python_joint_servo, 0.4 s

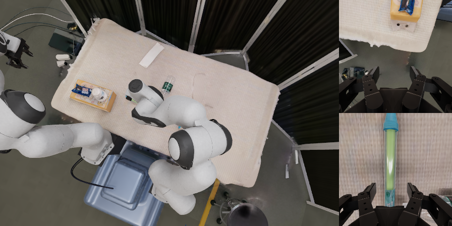R joints -24 29 66 -140 -49 142 -57, 329 88 66, 2 -2 -100, 100 4 2, 60. L joints 33 -10 30 -126 6 117 91, 218 699 302, 0 0 -100, -97 -24 0, 60. Camera 126 -178 1204, 18 9 -98, 44 -90 0
right.servo_j([-0.418, 0.509, 1.150, -2.435, -0.850, 2.473, -0.995])
right.gripper.move(0.060)
left.servo_j([0.574, -0.178, 0.521, -2.197, 0.103, 2.037, 1.582])
left.gripper.move(0.060)

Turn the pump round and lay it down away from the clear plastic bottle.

right.servo_j([-0.272, 0.608, 0.980, -2.397, -0.963, 2.528, -0.894])
